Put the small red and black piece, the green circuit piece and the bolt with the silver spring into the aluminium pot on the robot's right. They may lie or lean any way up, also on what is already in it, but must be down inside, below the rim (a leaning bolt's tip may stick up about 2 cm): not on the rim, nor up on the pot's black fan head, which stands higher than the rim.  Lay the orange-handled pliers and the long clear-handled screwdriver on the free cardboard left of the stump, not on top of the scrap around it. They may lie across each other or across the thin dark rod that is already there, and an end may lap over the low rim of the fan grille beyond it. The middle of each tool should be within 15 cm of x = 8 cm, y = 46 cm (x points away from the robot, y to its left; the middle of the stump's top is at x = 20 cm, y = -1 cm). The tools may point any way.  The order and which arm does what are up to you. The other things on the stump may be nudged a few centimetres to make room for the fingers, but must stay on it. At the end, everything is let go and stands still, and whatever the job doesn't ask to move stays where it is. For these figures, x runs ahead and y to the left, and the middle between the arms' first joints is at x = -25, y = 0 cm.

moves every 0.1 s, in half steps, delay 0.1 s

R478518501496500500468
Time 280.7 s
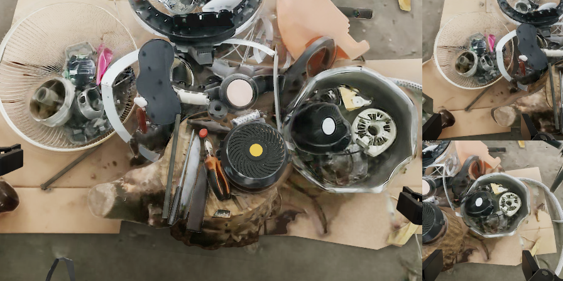C574 R588680279504588548599501490088e558636131 L411682298505589546600499491088e413634148

R456536502492498500468
R434552503488498501470 L506510502498500500460
R420562506488498501481 L512520503494500502460
R416564506486498503491 L518530505492502502460
R438546507492500502500 L516524505494500502460
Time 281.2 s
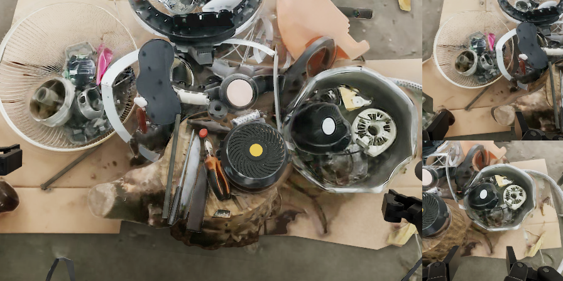C574 R580688278504590543600500491055e559635131 L411683298505589545600500490072e413633148

R440546509492500502500 L522528509492500502460
R436548509490500502500 L529534511492500502460
R424556509488498503500 L535540512490500502464
R438544509490500502500 L531532513494500500474
R436546509490500502500 L533536515492500500483
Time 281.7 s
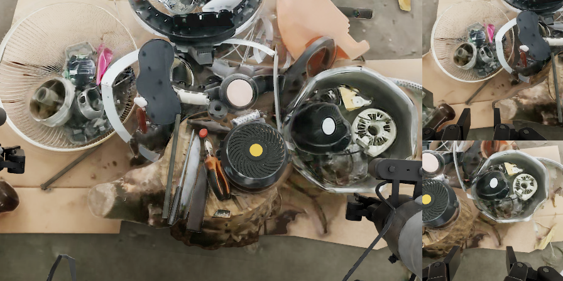C574 R568697278503593536600499493055e561632134 L414689298502592539599503489025e413630151

R432550509490500502500 L537540514490500500492
R422558509488498503500 L541548514488498501500
R438546507490500502500 L537538512492498500500
R436550507490500502500 L537542514490498500500
R432552509490500502500 L539544514490500500500
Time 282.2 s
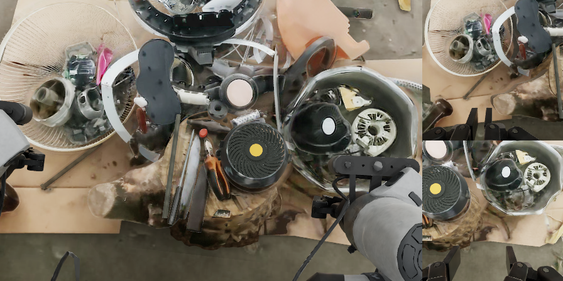C574 R558706279503595530600499494055e563626140 L418697299500594534599504487013e413625157

R422558507488500503500 L543550514488500501500
R436546507490500502500 L537540512490498500500
R434548507488500503500 L539542514490498500500
R430550509488500505500 L541544514490498500500
R418556512486500505500 L545548516488500501500
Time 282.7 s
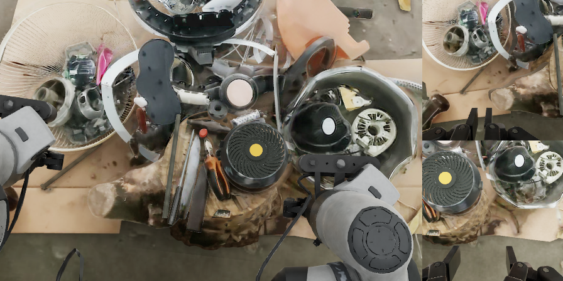C574 R547715279503597525600498495055e563620148 L422705300498596527599506486013e414620164

R432542511490500502500 L539536514490498500500
R428546511488500503500 L539538516490498500500
R424548511488500503500 L541538518488498501500
R414554512486500505500 L545544520488500501500
R430542511488500505500 L541534518490498500500
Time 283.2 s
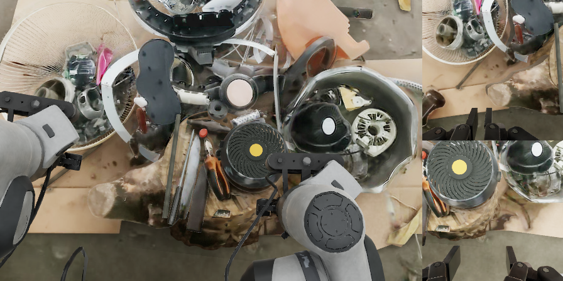C574 R537724279502598519600498497055e562614160 L427714300496598521598508485013e415615172

R426546511486500505500 L541536520490498500500
R424550511486500505500 L543540520488498501500
R412558510484500505500 L547544520486500501500
R428546509488500505500 L541534518490498500500
R426550509486500505500 L541538520490498500500
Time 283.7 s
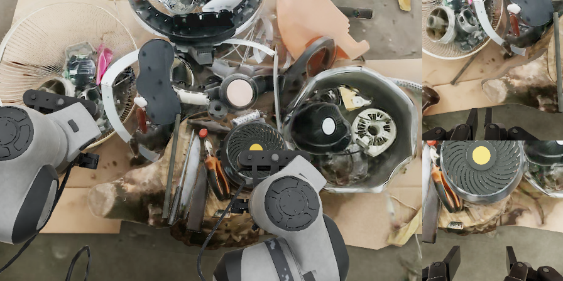C574 R526733280502599512600498499055e560609174 L432722301494599514598509483013e416611183

R424554509486500503500 L541540520488498503500
R416562510484500503500 L545546520488500503500
R434548511488500503500 L537536520490500502500
R443558513490502500500 L535536520490500502500
R453560516492502500500 L531534521492498502500
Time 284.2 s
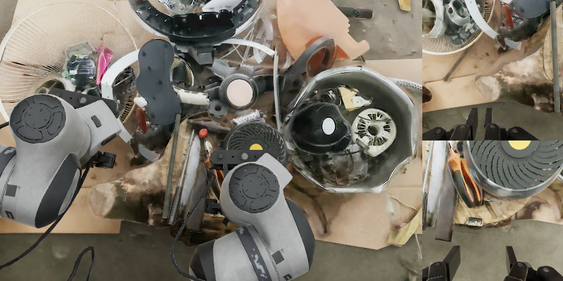C574 R514743279500600504600500500055e557607191 L437729302492599507598509481013e418608194

R455562514492502500500 L531530521492498504500
R459558514494502500500 L529528519494498504500
R469542513 L523520519496500504500
R479536513 L521516517496500504500
R487530513 L517514517
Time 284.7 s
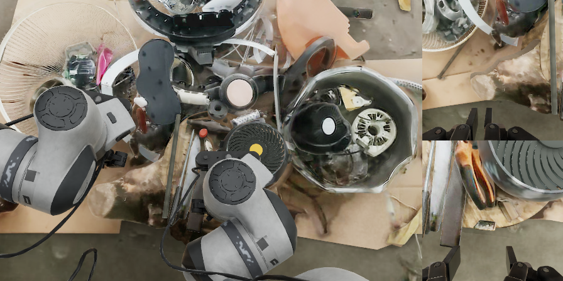C574 R508753280500600501600500500055e555608205 L441735303491600502598509480013e420607203

R491528512 L517512515496498502500
R492526510 L517510515
R494522508 L515510515
R494520508 L515508513498498504500
R496520510 L515508513
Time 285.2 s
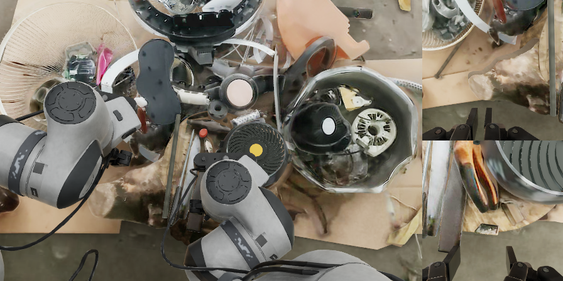C574 R507758280500600500600500500055e555610211 L443738304491600500598509480013e420607208

R496518510 L515508513
R496514510 L513504513
R496508510 L509502514
R498502510 L509498514
R499500512 L507498512
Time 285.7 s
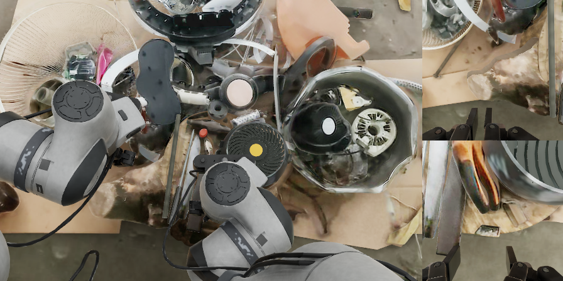C574 R506761280500600500600500500055e555610214 L444739304490599499597510480013e421607210

R501498512 L507496512
R501500512 L507498512
R500500510 L507498512
R500500510 L507498512
R500500510 L507496512
R500500510 L507496512
R500500510 L506498510
R500500508 L506498508
R498500506 L504498508
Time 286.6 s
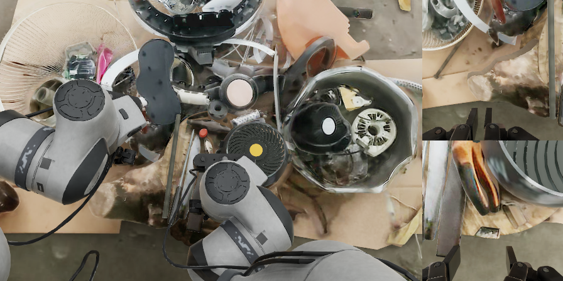C574 R506760281500600500600500500055e555611215 L444739305489599499598510480013e421607211

L504498508
L504498508
L504498506
L504498506
L504500506
L504500504
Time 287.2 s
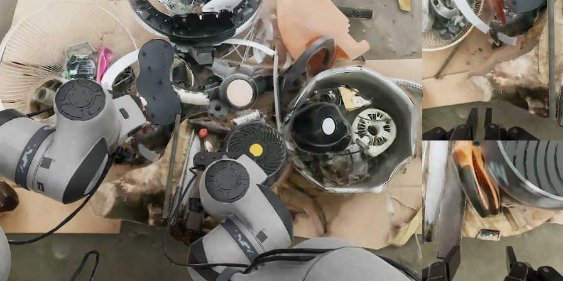C574 R506760281500600500600500499055e555611215 L444739305489599499598510481013e421607211

L504500504
L504498504
L504498504
L504498504
L504498504
L504498504
L504500504
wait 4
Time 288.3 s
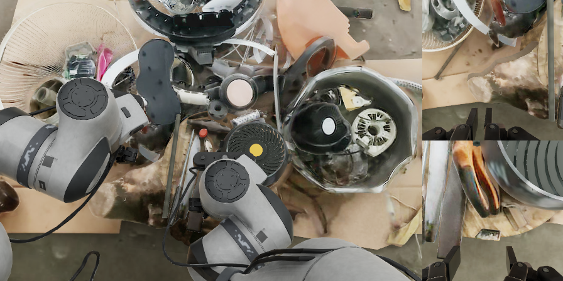C574 R506760281500600501600500499055e555611216 L445739306489599500598511481013e421607211

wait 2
R502516500498504500500
R504534498498508500500
R504548498498512500500
R504556500500514502500
R504554502500510502500
R502548502500506502500
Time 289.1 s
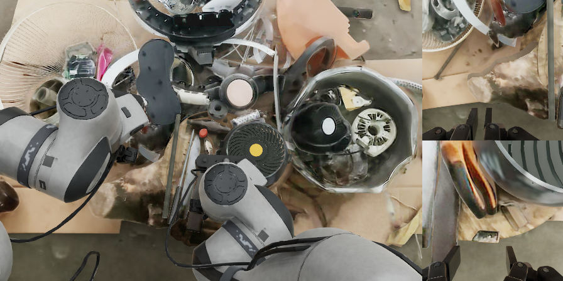C574 R507766281501600500600499494055e555612221 L445739306489599500598511481013e421607211

R498538502
R494530502
R494524504
R496522504
R496520504
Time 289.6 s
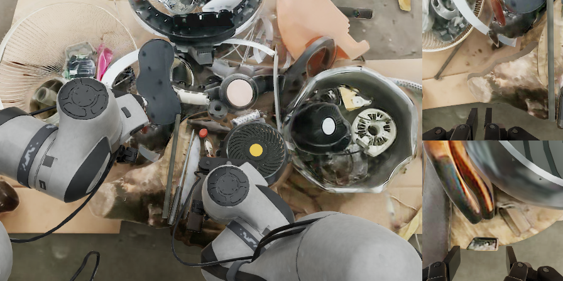C574 R507772280501600499600499492055e555615227 L445739306489599500598511481013e421607211

R498518502
R498516502
R498516502
R498514504
R498514504
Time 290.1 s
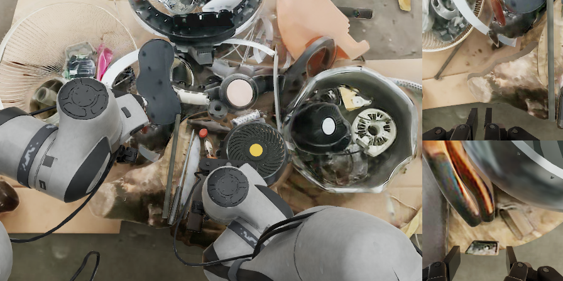C574 R507775280501600499600499492055e555617230 L445739306489599500598511481013e421607211

R498512502
R498512502
R498508502
R498506502
R498504504
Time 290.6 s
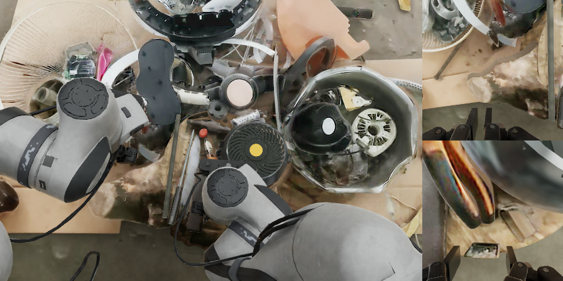C574 R507776280500600499600499492055e554618232 L445739306489599500598511481013e421607211

R498504504
R498504504
R500504502
hold
hold
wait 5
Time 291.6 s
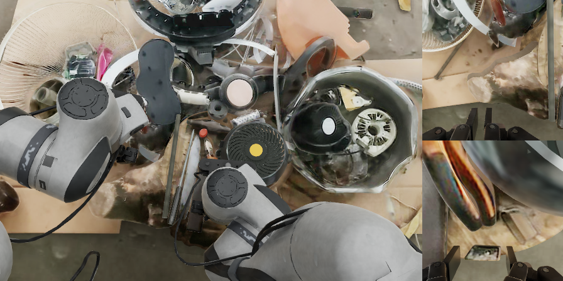C574 R507777281500600500600500492055e553618232 L445739306489599500598511481013e421607211

hold
hold
hold
R500500498500500500460
R500500498500500500460
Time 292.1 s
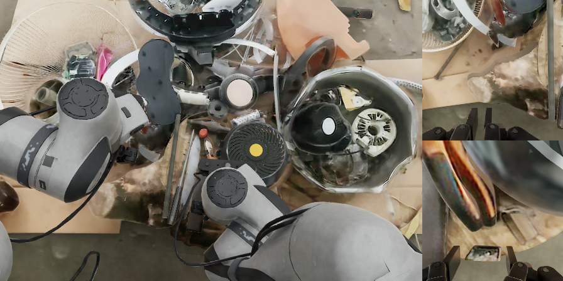C574 R507777281500600500600500492054e553618232 L445739306489599500598511481013e421607211

R502500498500500500460
R508502496498502498460
R510504496498502498460
R510504496498502498460
R510504496498500498460
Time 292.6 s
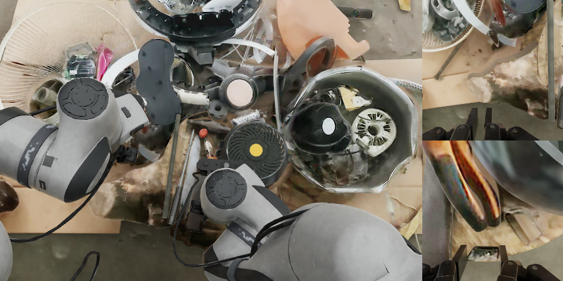C574 R506776281500600501600501492040e553618231 L445739306489599500598511481013e421607211

R510504496
R510504496
R510504496
R510504496
R510478496
R510452496
R532432489
R549416484
R547428484
R565440477
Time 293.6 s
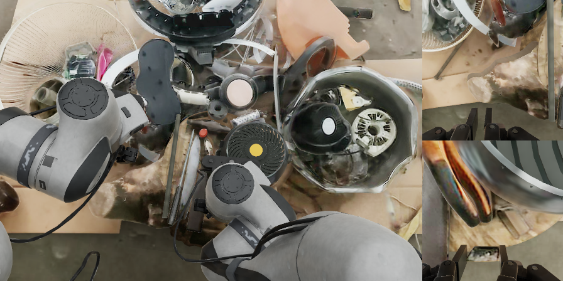C574 R509771281499600499600501491040e555615226 L445739306489599500598511481013e421607211

R577452469
R588458464
R575464471
R577466479
R583468484502498498490
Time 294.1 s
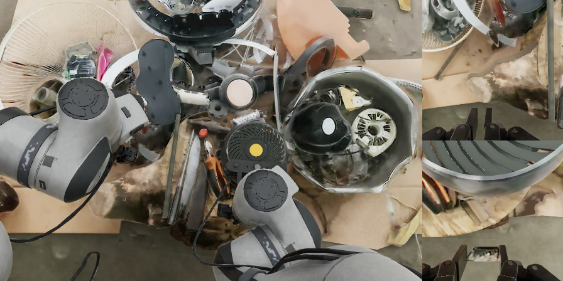C574 R522765277500600500600500491040e557610213 L445739306489599500598511481013e421607211

R596470488
R580474492
R580482504
R579490515
R587496524
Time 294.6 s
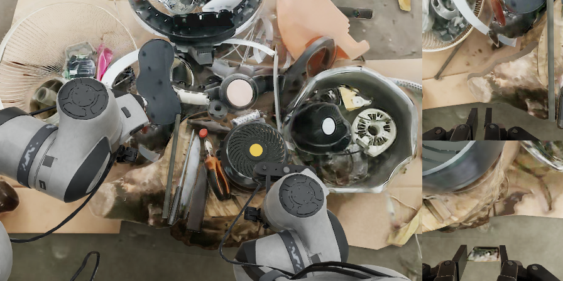C574 R536763276501600500600499491040e559608206 L445739306489599500598511481013e421607211

R571498523
R571502531500498502490
R570510537
R576514547
R560514545
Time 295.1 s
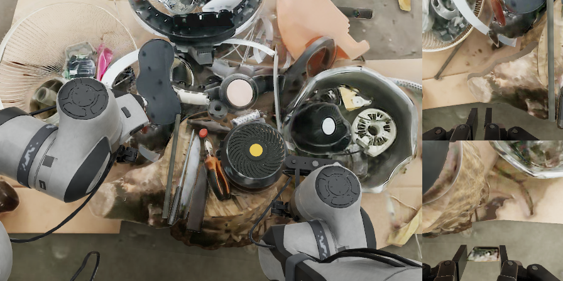C574 R550764280501600500599499490040e562608208 L445739306489599500598511481013e421607211

R561516555
R561518561
R569520569
R557518560
R557520564502498502490
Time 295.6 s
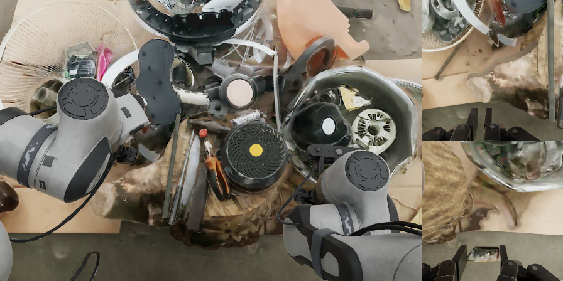C574 R563767287501600499599499490040e567610216 L445739306489599500598511481013e421607211

R559520567
R565520575
R555518564
R557520568 L510504498498502498500
R559520569 L520508497
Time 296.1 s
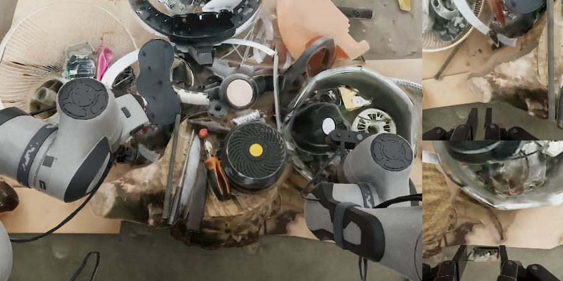C574 R574770295501600500599499489040e572613224 L445739306489599500598511481013e421607212

R565520577 L530512497
R555516566 L530512499
R557518566 L538516498498498496500
R559520567 L546518500
R565520573 L554520500498498494500
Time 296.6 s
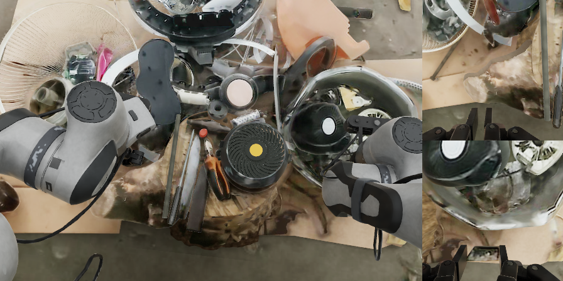C574 R585773305501600501599500489040e577618232 L448741305489599499597510479013e421607213

R555516562 L548516502498498494500
R557518564 L554518502498498494500
R559518565498498502490 L560520501498498492500
R565518573 L568522499498496492500
R555514564 L560518499496496492500
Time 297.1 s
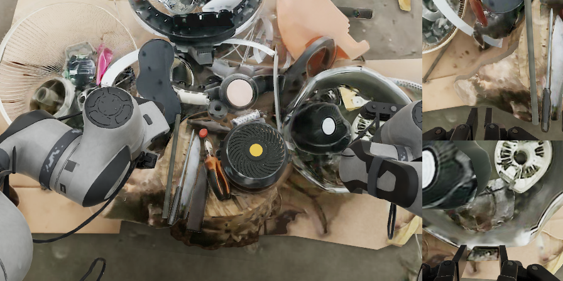C574 R597777314501600501599499488040e582623239 L455744304491600500597509479013e422607216

R557518566 L562520499496496492500
R557522568 L564522501496496492500
R563524573 L570524501496498492500
R551520562 L560520499496498492500
R551532562 L566524499496498492500
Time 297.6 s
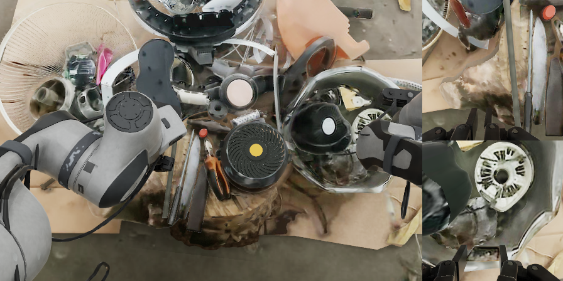C574 R608780324501600501599499488040e587630246 L464747303493600499597507478013e424608221

R551542564 L570526499496496490500
R549544562 L572526499496496490500
R538558554 L570530499496496490500
R526564543 L564530499496496492500
R516564535 L558530499496496492500
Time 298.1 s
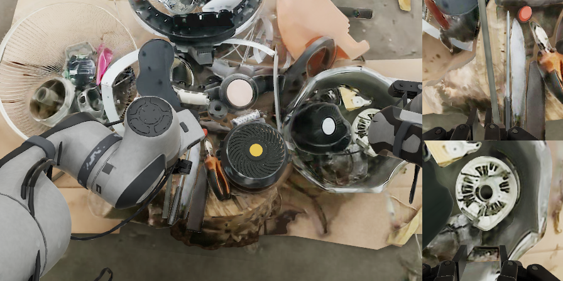C574 R617788331501600500599499488040e592638252 L473752302496600499598503478013e426610227

R509550532 L548524502496496494500
R505540530 L538522502498496494500
R503532528 L528518505
R503526528 L524516505
R501522526 L520512503
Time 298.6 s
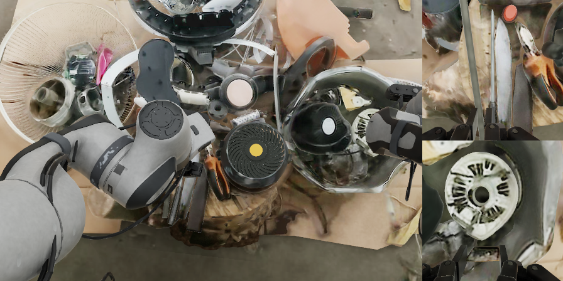C574 R618798332500600498599499488040e594646257 L479756302499600498598501479013e428611232

R501518526 L520512503
R501516524 L518510505
R501516524 L518510505
R501516524 L518510505
R501510524 L516508505
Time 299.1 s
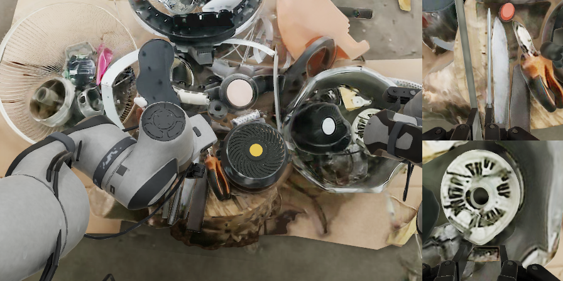C574 R618802332500600498599500488040e595649259 L480758302499600498598500479013e429612234

R501504524 L514504505
R501500524 L512502505
R499496524 L512500507
R499496520 L512500505
R497498516 L512500505
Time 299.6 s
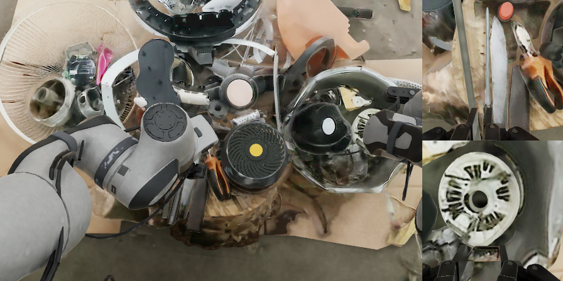C574 R619803333500600499599500489040e595651259 L481759301499600497598500479013e429612235

R497498514 L512500505
R497500512 L512500505
R495500512 L512500505
R494500508 L510502506
R494500506 L506502504
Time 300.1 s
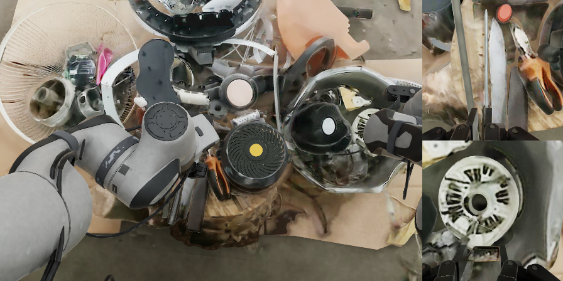C574 R619803334501600500599499489040e595651259 L481759302500600498598500480013e429612235

R494498506
R494498506
R494498506
R492498506
R492498504
R492500504
R492500504
R492500504
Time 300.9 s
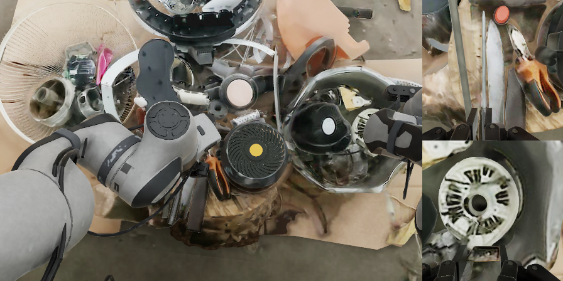C574 R619803334501600500599499490040e595651259 L482759302500600497598500480013e429613236

R492498504
R492498504
R494498504
R496498504
R496498502
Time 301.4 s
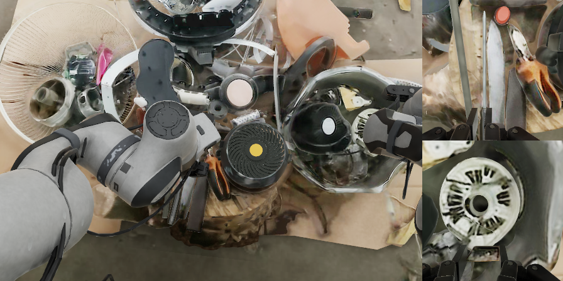C574 R619803335501600500599499490040e595651260 L482759302500600497598500480013e429613236

R496512502 L500516498
R496524502 L500534500
R496532502 L500548500
R496536502 L500558502498500500500
R498532504 L500554502
R498528506 L500548504
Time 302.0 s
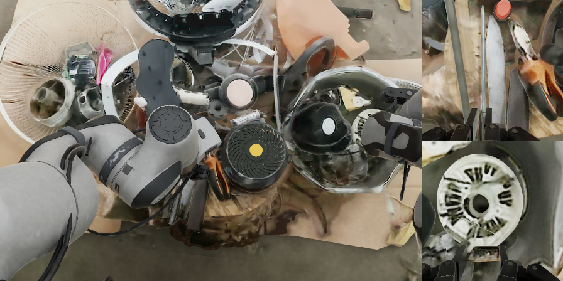C574 R619807334500600500599500490040e596654261 L482765302499600497598500479013e430615240

R500522506 L502538506
R500518506 L502530506
R500516504 L504524506
R500514504 L504520504
R500514504 L504518504
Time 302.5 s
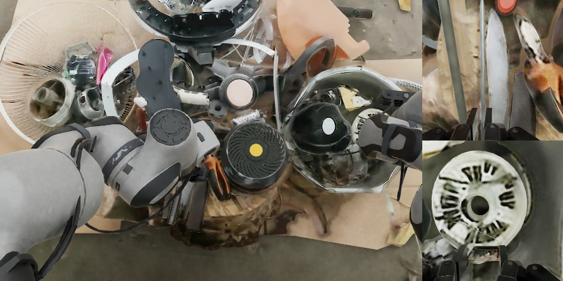C574 R618811334500600500599500490040e596657262 L482771302499600496598500480013e431617246

R500512504 L502518504
R500510504 L502516504
R500510504 L502514504
R500508504 L502514504
R500508504 L502512504
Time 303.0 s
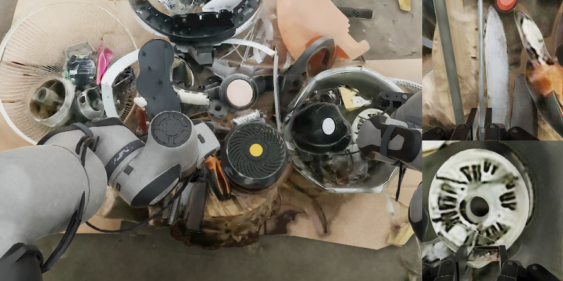C574 R618813334500600500599500490040e597659263 L482773301499600496598500480013e432619248

R500506502 L502512504
R502504502 L502510504
L502508506
L500506506
L500504506
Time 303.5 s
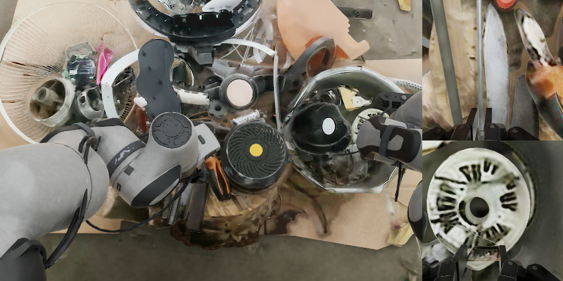C574 R618814335500600500599500490040e597660263 L482775301499600495598500480013e432619249

L500504504
L500504504
L502502504
L502502504
L502502504
L500502504
L500502504
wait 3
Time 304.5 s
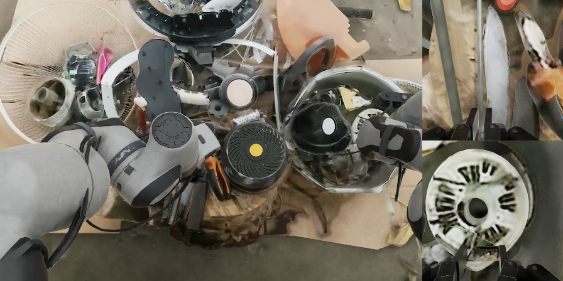C574 R619814335500600500599500490040e597660263 L482775302499600496598500480013e432620249

hold
hold
hold
hold
hold
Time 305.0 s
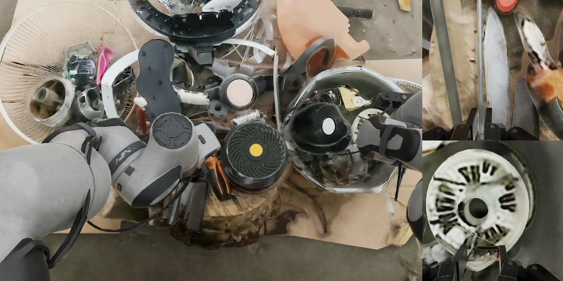C574 R619814335500600500599500490040e597660263 L482775302499600497598500480013e433620249

R498500500500500500515 L500500498500500500487
R498500500500500500515 L500500498500500500487
R498500500500500500515 L500500498500500500489
R500500500500500500509 L500500498500500500495
L500500498500500500495
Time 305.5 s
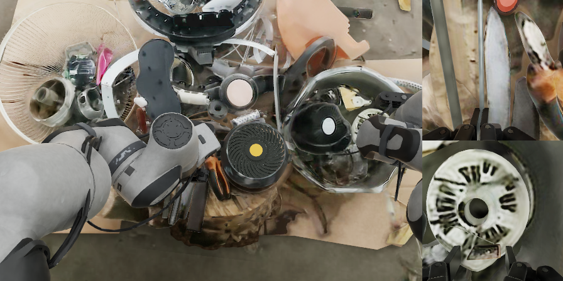C574 R619814335500600500599500490054e596660263 L482775302499600497598500480005e433620249

L500500498500500500495
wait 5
R500474500 L502486494
R500448500 L504472490
R500412500498504500474 L501448488
R498380496494510500474 L499426484
R487358487488518503477 L475404483500500500495
R477346481484524503487 L451390480498502500495
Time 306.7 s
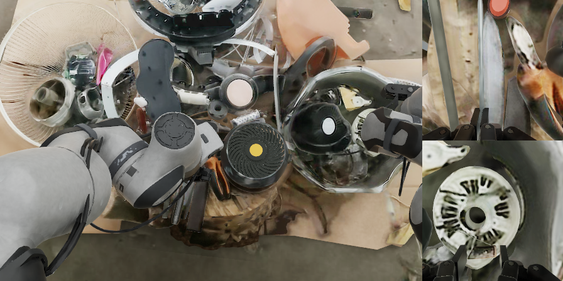C574 R620806338500600501599500488036e595655261 L484771302500600497598499481005e432618246

R463362476482528503500 L417410484498504496495
R455384472482530501500 L393434485496506496495
R451406470482530501500 L381458483496506494495
R443428471482530501500 L381478483494506494495
R437438471482532501500 L385488485494506492495
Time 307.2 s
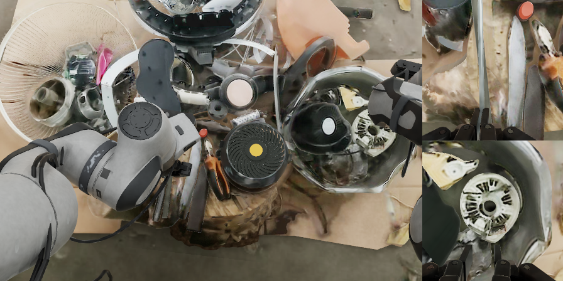C574 R614784340498600495596500473028e589642256 L472760302503600497598496481005e427611234

R435442473482532501500 L389492487496508490495
R429446475484532501500 L391498491496508490495
R425446477484530501500 L394502493498508490495
R423448479484530501500 L396506495500506490495
R421448479482530499500 L400508496499506488495
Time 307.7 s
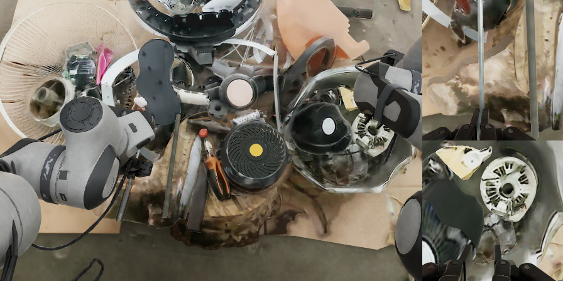C574 R601776340495599488590499457028e583638255 L452762302507600494598491480005e422610230

R421450481482530499500 L400508496499506488495
R421450483484530499500 L402510496499506488495
R423450483484530499500 L404514498499506488495
R423450483484530499500 L406518498499506488495
R425450483484530499500 L406522498497506488495
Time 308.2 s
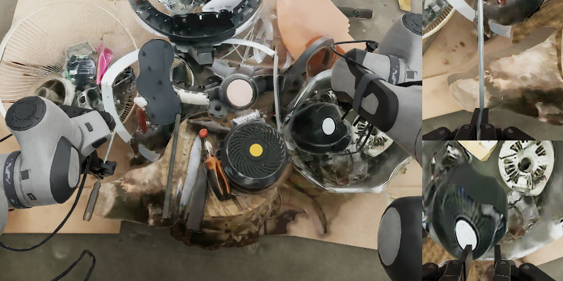C574 R585770340492598482583496444028e577636254 L433764303513599493597486479005e418610232

R423450485482532499500 L410532500497506486495
R423450487482532501500 L412538500497506486495
R423452489482532501500 L416544504497506484495
R424454495484530499500 L424554507497506484495
R424456497482530499500 L430564509497506486495
